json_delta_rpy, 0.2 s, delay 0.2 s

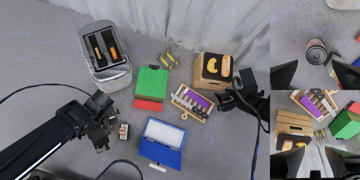R 472 -248 199, 41 44 -80, -53 83 18, 44. L 263 147 124, 3 -1 -100, 59 -81 2, 73. Camera 245 5 797, 25 7 -97, 27 -96 0

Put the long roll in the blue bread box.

{"right": {"position": {"x": 18.4, "y": -5.8, "z": -0.6}, "rotation": {"roll": 0.7, "pitch": 0.4, "yaw": -3.2}, "grip": 0.54}, "left": {"grip": 0.89}}
